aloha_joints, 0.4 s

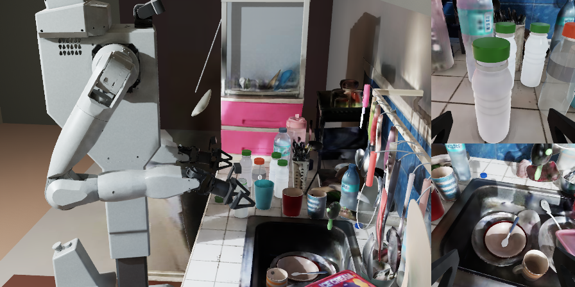R joints 32 -3 -4 125 -3 -27 1, 437 -252 200, 91 -1 -40, -1 -100 1, 89. L joints -29 9 6 -105 11 -6 14, 454 275 127, 97 -18 -13, -18 -98 3, 89. Camera 120 -1744 960, 12 93 -34, 99 -13 0
[-0.512, 0.160, 0.099, -1.829, 0.186, -0.106, 0.247, 0.99, 0.559, -0.050, -0.068, 2.182, -0.056, -0.474, 0.019, 0.99]

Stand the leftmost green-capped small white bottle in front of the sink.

[-0.461, 0.200, 0.102, -1.677, 0.225, -0.278, 0.334, 0.99, 0.559, -0.050, -0.068, 2.182, -0.056, -0.474, 0.019, 0.99]
